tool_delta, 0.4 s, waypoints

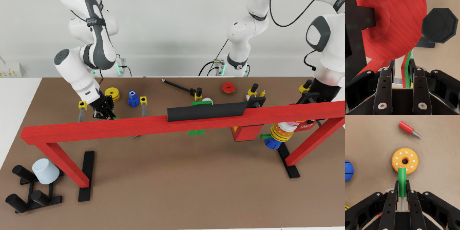R -268 815 571, 36 93 -11, -31 0 -95, 16. L 488 605 430, 8 98 -16, -11 17 98, 27. Camera 876, 1 81 58, 100 -2 0

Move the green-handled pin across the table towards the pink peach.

R614421524526494435484 L506541447499501512499
